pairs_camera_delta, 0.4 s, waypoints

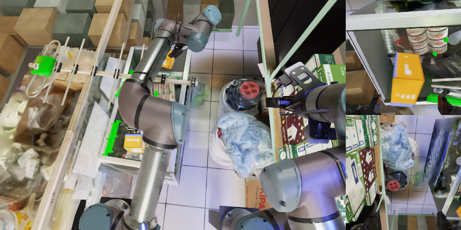R 335 -37 610, 10 -7 99, -100 -2 10, 88. L -8 -340 1078, -55 20 81, -22 90 -37, 87. Camera 984, -6 -39 -92

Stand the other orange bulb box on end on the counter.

L: position x=-17 y=+17 z=+59 rotation rx=+0.9 ry=-1.6 rz=+3.4 grip=+1
